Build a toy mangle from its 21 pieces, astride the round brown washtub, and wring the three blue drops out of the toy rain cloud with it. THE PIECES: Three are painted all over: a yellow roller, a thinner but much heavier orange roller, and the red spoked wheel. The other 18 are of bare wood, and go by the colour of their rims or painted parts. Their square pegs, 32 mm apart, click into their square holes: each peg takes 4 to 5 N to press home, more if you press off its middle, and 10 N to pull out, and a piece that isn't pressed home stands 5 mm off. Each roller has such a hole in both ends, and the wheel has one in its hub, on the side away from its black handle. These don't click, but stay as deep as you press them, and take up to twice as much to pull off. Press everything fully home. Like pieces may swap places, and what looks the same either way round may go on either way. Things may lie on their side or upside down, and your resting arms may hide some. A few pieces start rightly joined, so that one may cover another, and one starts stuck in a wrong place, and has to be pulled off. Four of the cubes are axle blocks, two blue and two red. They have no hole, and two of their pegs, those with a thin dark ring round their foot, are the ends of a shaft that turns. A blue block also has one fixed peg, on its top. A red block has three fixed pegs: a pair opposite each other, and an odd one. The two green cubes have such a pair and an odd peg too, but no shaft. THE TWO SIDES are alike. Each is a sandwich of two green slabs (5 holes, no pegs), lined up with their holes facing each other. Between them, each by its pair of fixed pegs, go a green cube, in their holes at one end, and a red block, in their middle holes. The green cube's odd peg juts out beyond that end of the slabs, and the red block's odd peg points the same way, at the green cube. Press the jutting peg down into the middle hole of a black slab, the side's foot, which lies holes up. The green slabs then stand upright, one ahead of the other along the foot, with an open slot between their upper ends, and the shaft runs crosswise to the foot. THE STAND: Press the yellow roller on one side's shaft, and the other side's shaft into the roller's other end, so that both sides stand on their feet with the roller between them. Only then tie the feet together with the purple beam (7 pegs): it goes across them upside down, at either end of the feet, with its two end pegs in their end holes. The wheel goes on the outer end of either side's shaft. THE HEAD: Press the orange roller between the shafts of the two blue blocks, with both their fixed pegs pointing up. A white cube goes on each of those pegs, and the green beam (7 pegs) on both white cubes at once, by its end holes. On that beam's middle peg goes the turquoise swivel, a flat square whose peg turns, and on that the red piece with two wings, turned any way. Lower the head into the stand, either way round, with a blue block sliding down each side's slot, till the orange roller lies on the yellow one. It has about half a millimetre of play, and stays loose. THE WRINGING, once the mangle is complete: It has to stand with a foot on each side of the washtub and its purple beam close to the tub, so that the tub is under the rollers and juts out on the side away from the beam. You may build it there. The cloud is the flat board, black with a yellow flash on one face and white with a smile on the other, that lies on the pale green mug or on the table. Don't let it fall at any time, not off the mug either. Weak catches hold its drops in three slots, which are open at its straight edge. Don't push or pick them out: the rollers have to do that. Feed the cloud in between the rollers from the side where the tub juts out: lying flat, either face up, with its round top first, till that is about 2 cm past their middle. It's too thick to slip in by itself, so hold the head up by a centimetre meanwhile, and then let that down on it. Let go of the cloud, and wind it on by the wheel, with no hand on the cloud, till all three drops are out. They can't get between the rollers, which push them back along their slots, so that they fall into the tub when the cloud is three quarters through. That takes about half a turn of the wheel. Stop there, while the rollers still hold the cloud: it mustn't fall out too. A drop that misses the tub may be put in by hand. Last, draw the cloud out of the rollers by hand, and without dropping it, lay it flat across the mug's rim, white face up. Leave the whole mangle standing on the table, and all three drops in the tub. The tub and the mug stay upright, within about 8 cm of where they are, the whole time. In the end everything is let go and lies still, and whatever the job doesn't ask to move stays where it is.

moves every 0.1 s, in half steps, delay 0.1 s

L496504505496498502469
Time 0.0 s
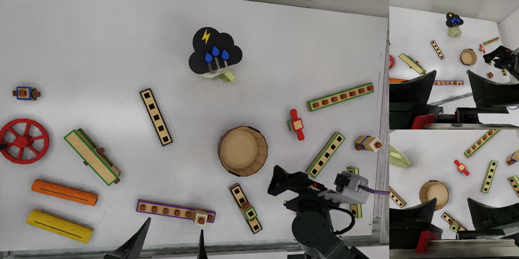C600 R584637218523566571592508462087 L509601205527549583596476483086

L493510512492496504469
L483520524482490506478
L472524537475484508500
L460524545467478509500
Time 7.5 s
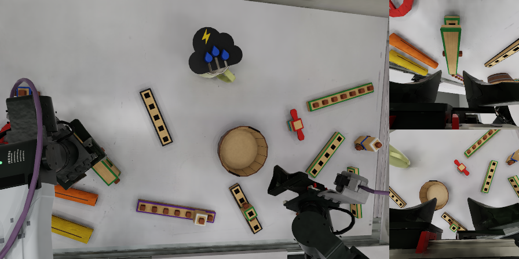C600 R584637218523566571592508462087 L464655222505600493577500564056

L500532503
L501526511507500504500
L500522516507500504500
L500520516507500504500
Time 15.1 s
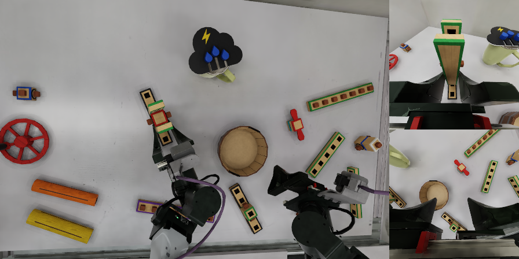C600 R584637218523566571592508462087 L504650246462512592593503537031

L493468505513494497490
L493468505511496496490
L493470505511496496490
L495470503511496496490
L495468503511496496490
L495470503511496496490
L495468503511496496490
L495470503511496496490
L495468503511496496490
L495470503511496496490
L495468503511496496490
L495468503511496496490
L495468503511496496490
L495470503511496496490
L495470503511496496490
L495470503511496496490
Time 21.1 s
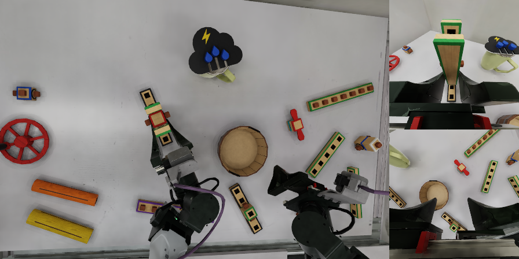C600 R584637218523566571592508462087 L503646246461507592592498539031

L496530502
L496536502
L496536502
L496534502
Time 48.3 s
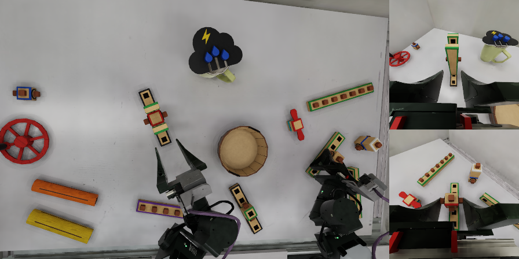C600 R631661223557527577580503440058 L507642234459511591591503541046

R514506501507506495490
R514506501507506495490
R516504500505506497490
R516504500504506495490
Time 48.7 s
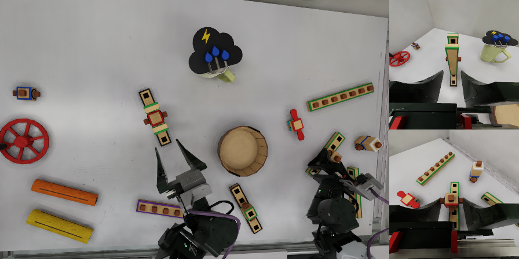C600 R631663223557526578580503440058 L507642234459511591591503541046

R516500500504506495490
R516500500504506495490
R517500498501506496490
R515500497501506496490
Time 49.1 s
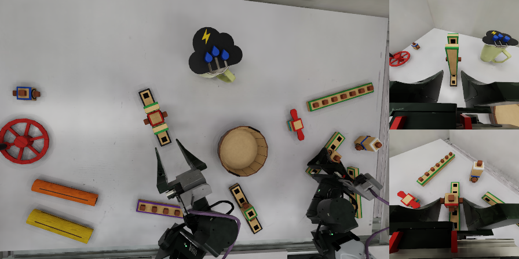C600 R631663223557526578580504440058 L507642234459511591591503541046

R515502497501506496490
R515502497501506496490
R515502497501506496490
R515502497501506496490
R515502497501506496490
R515500497499506494490
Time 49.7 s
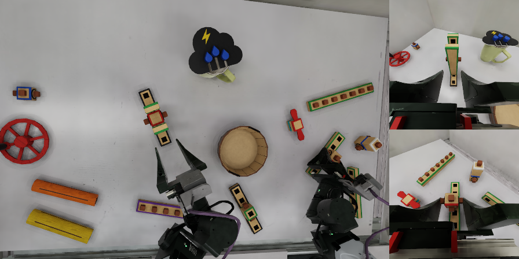C600 R632663223557525578580504440058 L507642234459511591591503541046

R513498497501506496490
R508496499
R506498499
R504500498
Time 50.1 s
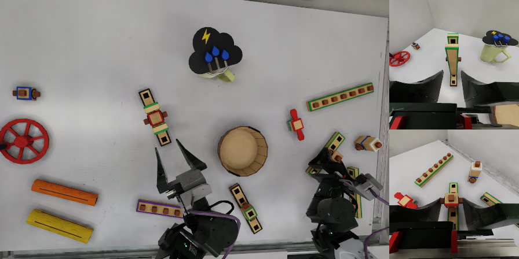C600 R633663223559524577579503439058 L507642234459511591591503541046

R504500498
R504500498
R504500498
R504500498
hold
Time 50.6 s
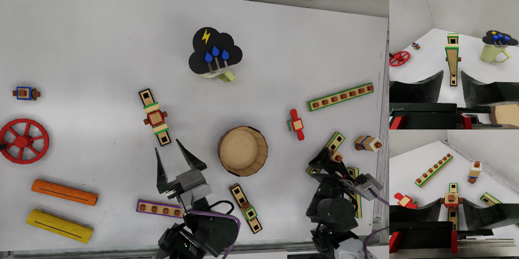C600 R633663223559524577579503438058 L507642234459511591591503541046

hold
hold
hold
hold
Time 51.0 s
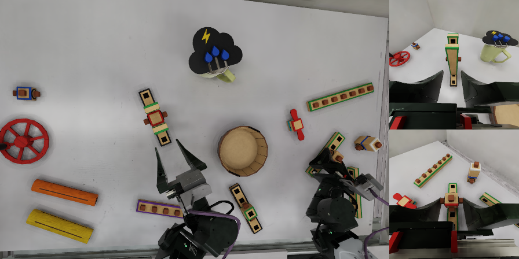C600 R633663223560524577578503438058 L507642234459511591591503541046

hold
R502502501
R503504500497500500490
R503504500
R503506500
R500504500
R500504500
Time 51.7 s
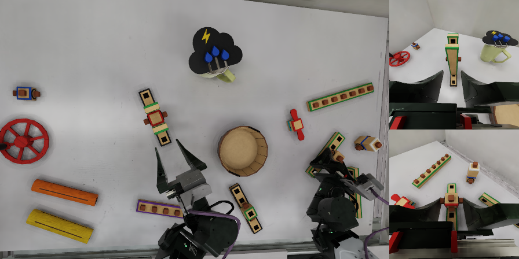C600 R634663223561524576578503437058 L507642234459511591591503541046

R497504500
R497504500
R496504502
R496504499
R494504501
R496504502
R494504501
R494504501
R496504502
R496504502
R494504501
R496502502
R496502502
R496502502
R494502501
R494504501
R494504501
R494504501
R493504502
R493504502
R493504502
R493502502
R493502502
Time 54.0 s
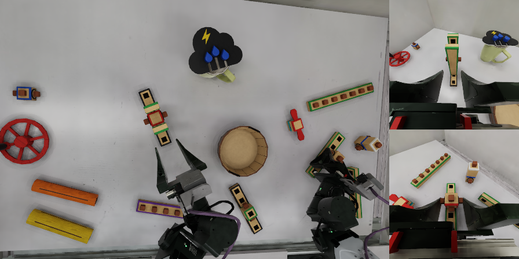C600 R635664223561524575577502437058 L507642234459511591591503541046

R493502502
R493502502
R493502502
R493502502
R493502502
R493502502
R496502502
R496502502
R496502502
R493502502
R493502502
R493502502
R496502502
R496502502
R496502502
R494500501
R493500502
R494500501
R496500502
R496500502
R496500502
R496500502
R496500502
R496500502
R496498502
R496498502
R496498502
R496496502
R496496502
R496498502
R496498502
R496498502
R496498502
R496498502
R496496502
R496496502
R495496503
R495494503
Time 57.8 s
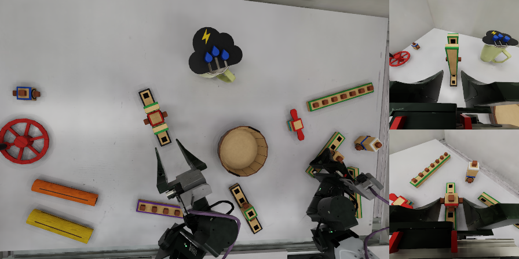C600 R635664222561525575578501437058 L507642234459511591591503541046

R493494505
R493494505
R495494506
R495494506
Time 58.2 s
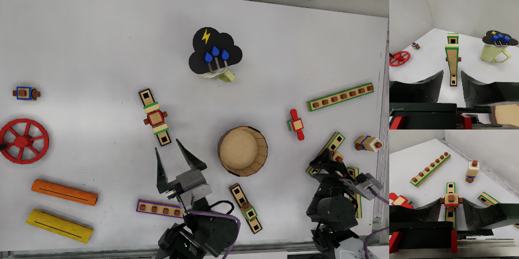C600 R634664222561525575578501437058 L507642234459511591591503541046

R495494506
R495494506
R495494506
R495494506
R495494506
R498494506
R499494504
R499494504
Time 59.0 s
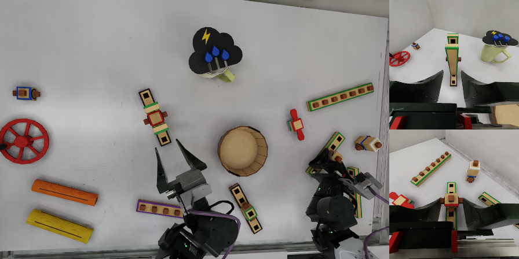C600 R634664222561525575578500437058 L507642234459511591591503541046

R499494504
R499494504
R499494504
R499494504
R499494504
R499494504
R500494503
R501490506506500502490
R498486509507500501490
R497484510509500502490
R497482510509500502490
R498482512509500502490
R500484510509500502490
R499486507509500502490
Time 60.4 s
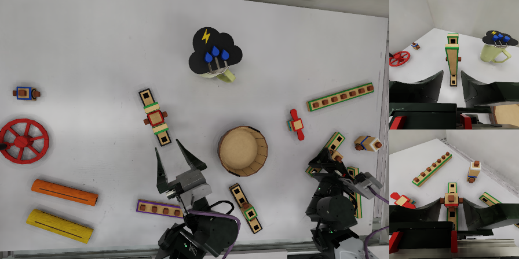C600 R633663223560525576578501438058 L507642234459511591591503541046

R499486507507500501490
R499486507507500501490
R499486507507500501490
R499486507507500501490
R499486507507500501490
R499486507507500501490
R501488506506500502490
R502492504
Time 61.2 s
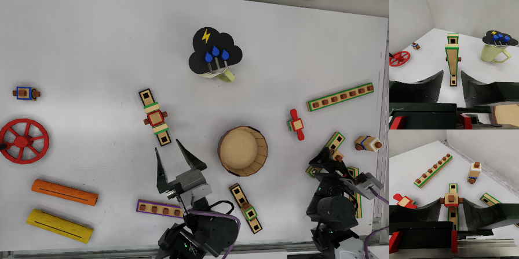C600 R633663223560524576578503438058 L507642234459511591591503541046

R500494503
R502498501
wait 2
R503500500497500500490
R504500498493500502490
R505504497492500504490
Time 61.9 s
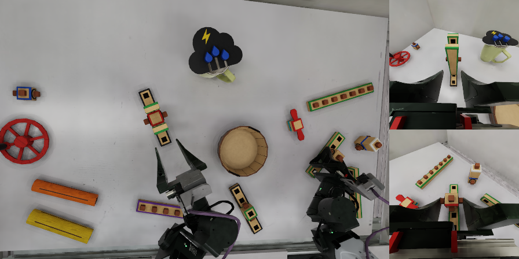C600 R633661224559523577579504438058 L507642234459511591591503541046

R505512494489502504490
R508520491487502503490
R509524489489502501490
R510520490492502501490
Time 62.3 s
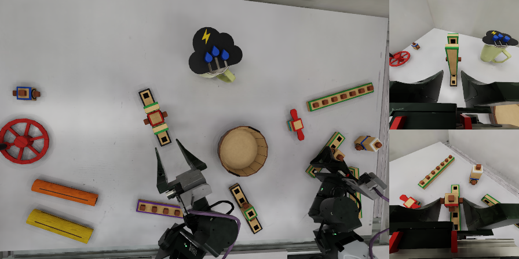C600 R632661224558526577579505439058 L507642234459511591591503541046

R511514493494502501490
R511514493494504501490
R511514493494504501490
R509514492493504499490
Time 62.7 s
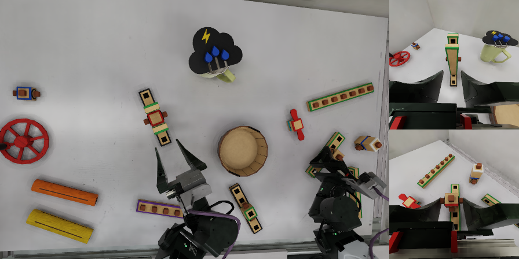C600 R632661224558526577579505439058 L507642234459511591591503541046

R509514492493504499490
R509514492493504499490
R511512493496504499490
R511510493
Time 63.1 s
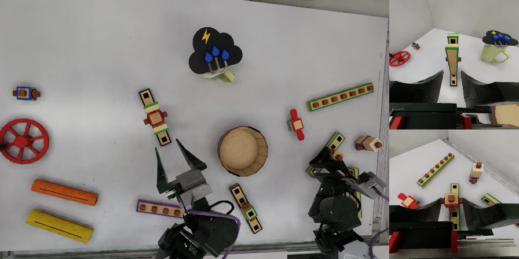C600 R632662224558527577579504439058 L507642234459511591591503541046

R509510495
R509510495
R509510495
R511510493
R509510495
R509510495
R509510495
R509510495
R509510495
R508510494
R507510495
R504510495
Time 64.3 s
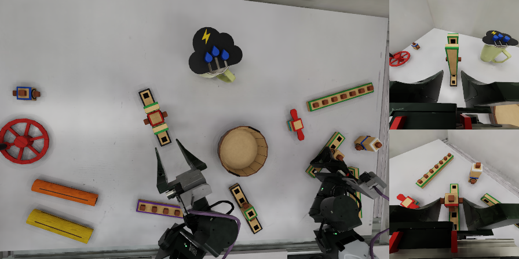C600 R633662224558527577579504438058 L507642234459511591591503541046

R505510494
R504508495
R504508495
R504508495
R504508495
R504508495
R504508495
R504506495
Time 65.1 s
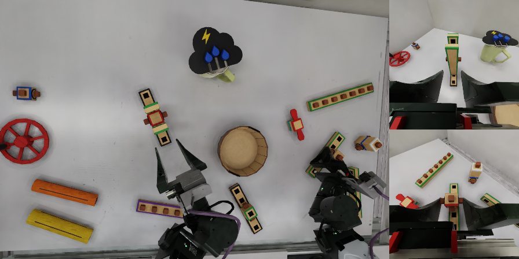C600 R633662224559527576579504438058 L507642234459511591591503541046

R503504497
R503504497
R501502496
R501502496
R501502496
R503502497
R503502497
R501502496
R501502496
R501502496
R503502497
R501502496
R501502496
R503502497
R501502496
R501502496
R503502497
R501502496
R501502496
R501502496
R503502497
R501502496
R503502497
R501502496
R503502497
R503502497
R501502496
hold
R504504495
R505508494496500499490
R505510494
R506512492494502498490
R505510494
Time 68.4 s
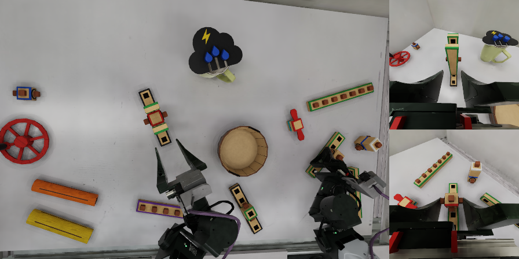C600 R633663224559528576578504438058 L507642234459511591591503541046

R502510494
R502506494
R503504497
R503504497
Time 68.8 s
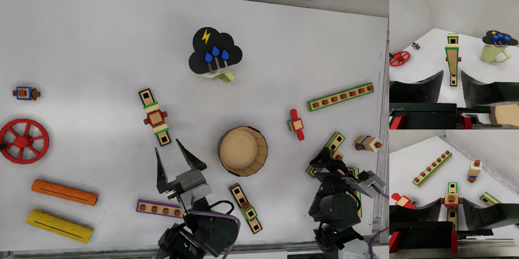C600 R634663223559529575578502438058 L507642234459511591591503541046

R503504497
R503504497
R503504497
R503504497
R503502497
R503502497
R503502497
R503502497
R503502497
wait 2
R502500501
R500496503502500501490
R500500503
R499502504500500500490
R499504504
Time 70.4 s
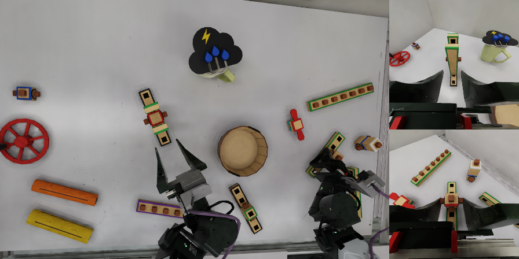C600 R634664223560529575578501437058 L507642234459511591591503541046

R497506503
R496508505498500499490
R497510503
R497514500493498499490
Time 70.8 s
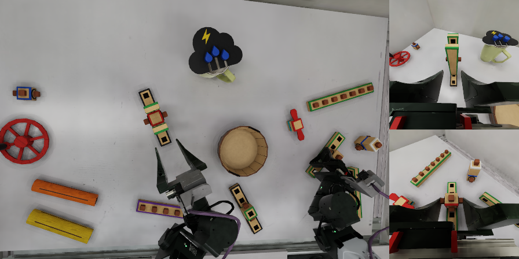C600 R634665223560529575578501437058 L507642234459511591591503541046

R497510497493498499490
R496508499493496499490
R496508499494496501490
R496508499496496499490
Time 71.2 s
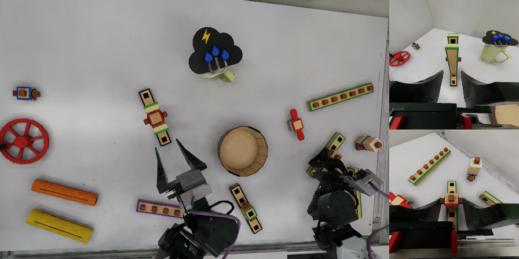C600 R634666223560530574577500437058 L507642234459511591591503541046

R496508499496496499490
R496508499496496499490
R496508499496496499490
R496508499496496499490
R496508499496496499490
R496508499
R496508499
R496506499
R497506497
R497506497
R497506497
R497506497
R497518495490496500490
R498530490486496499490
R499544479478496498490
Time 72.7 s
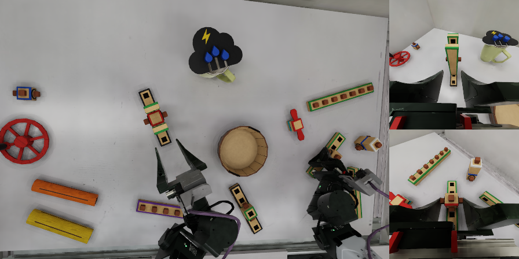C600 R634666223560530574578500437058 L507642234459511591591503541046

R500554469471494497490
R500566456463492495490
R501584442453490495490
R501592436448488494490
R501602429443488494490
R501602429443488494490
R503600430444488493490
R502576447457490496490
R501552464471494497490
R502538476478496498490
R501524486486498499490
R501516493491498498490
R501506498496500499490
R501508498
R500510497
R500510497494500501490
R500510497494500501490
R500510497494500501490
R500510497493498499490
R500510497493498499490
R500510497493498499490
R500510497
R500510497
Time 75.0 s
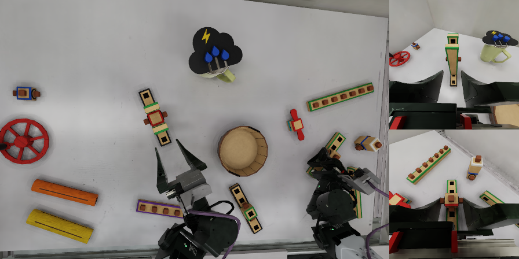C600 R634667223560530574578499437058 L507642234459511591591503541046

R501510496
R501510496
R501508496
R501510496496500499516
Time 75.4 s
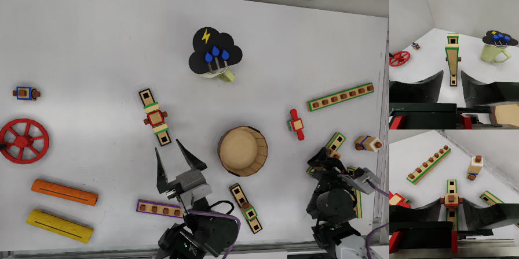C600 R634667223560531574578499437058 L507642234459511591591503541046

R501510496496500499516
R501508496496500499514
R500490503
R501480508512502502500
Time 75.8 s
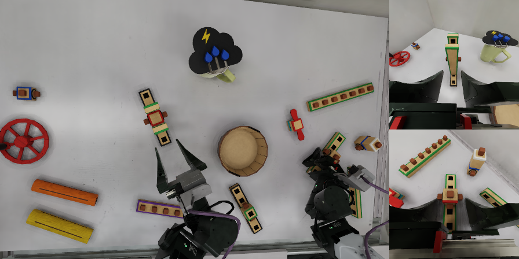C600 R634671221559535572579493439073 L507642234459511591591503541046

R501478508512502502500
R501478508512502502500
R494470501512502502500
R486462491512502502500
R464440471510504503500
R447420454512504505500
R442386470501506508500
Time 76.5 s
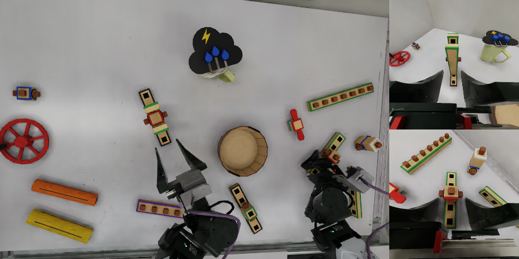C600 R630669219557537573581492441073 L507642234459511591591503541046

R452366492490510510500
R477368509474512513483
R500388500460510514483
R517434476448506517487
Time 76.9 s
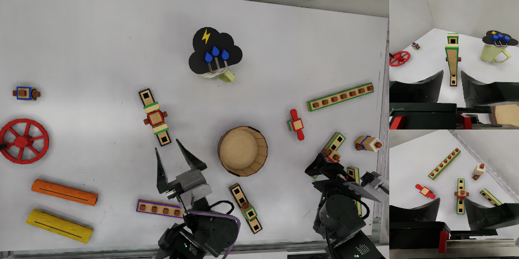C600 R620648222553544572582496442062 L507642234459511591591503541046

R525454466444506521500
R522474464446504528500
R514486465448504532500
R509500466452504536500
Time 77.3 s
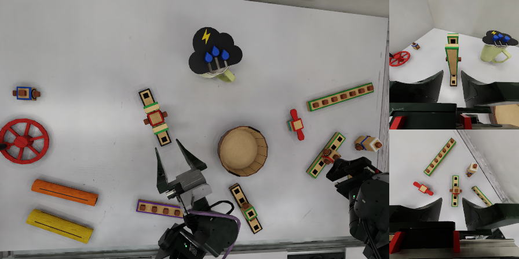C600 R624639220550566556580489442056 L507642234459511591591503541046

R504504470458504538500
R501516477463506542500
R498524483469508544500
R496546492475508544500
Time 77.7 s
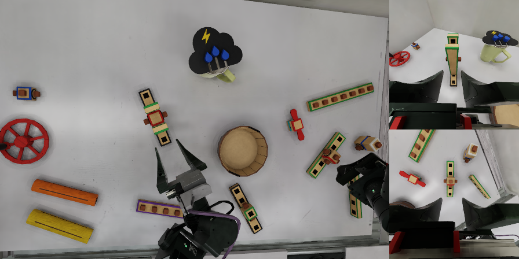C600 R627642215538586534580488441056 L507642234459511591591503541046

R493560499479508542500
R489550507489504532500
R491548511497500523500
R494542513504498514500
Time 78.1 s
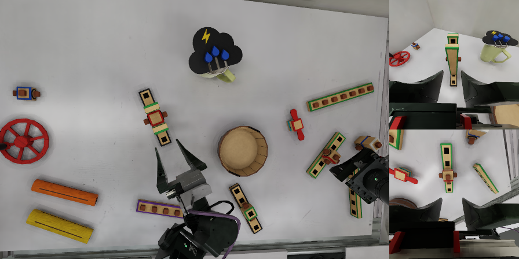C600 R628651212522596517577494437056 L507642234459511591591503541046

R499542517508498509500
R504540524509500505500
R504532527512500502500
R506526528514500499500
